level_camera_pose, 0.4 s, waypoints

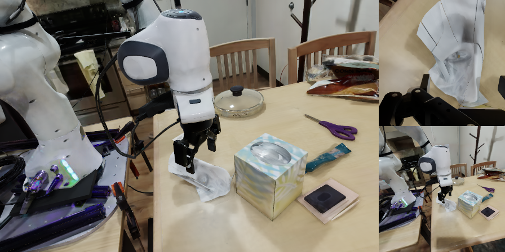R -33 390 443, -3 100 1, 62 1 78, 88. Camera 478, -9 53 84, 99 17 0
R492598361497600501562501578088

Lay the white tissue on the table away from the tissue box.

R493602359499600500561501579088
